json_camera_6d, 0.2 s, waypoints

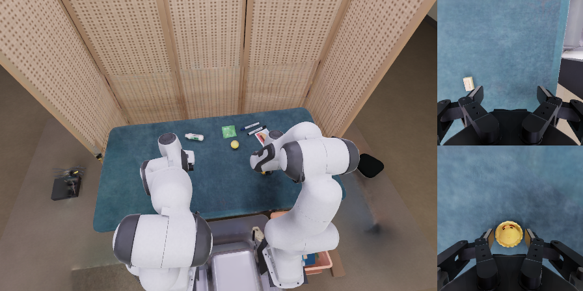R 270 136 1310, 2 57 82, 14 81 -56, 50. L -191 160 1145, 2 57 82, 13 81 -57, 85. Camera 1198, -2 -57 -82
{"right": {"position": [0.270, 0.136, 1.310], "rotation": [0.990, -0.126, 0.061, 0.139, 0.814, -0.564], "gripper": 0.050}, "left": {"position": [-0.191, 0.160, 1.145], "rotation": [0.991, -0.123, 0.059, 0.135, 0.811, -0.570], "gripper": 0.085}}

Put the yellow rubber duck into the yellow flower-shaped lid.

{"right": {"position": [0.269, 0.124, 1.296], "rotation": [0.990, -0.127, 0.061, 0.139, 0.813, -0.565], "gripper": 0.052}, "left": {"position": [-0.191, 0.160, 1.145], "rotation": [0.991, -0.123, 0.059, 0.135, 0.810, -0.570], "gripper": 0.085}}
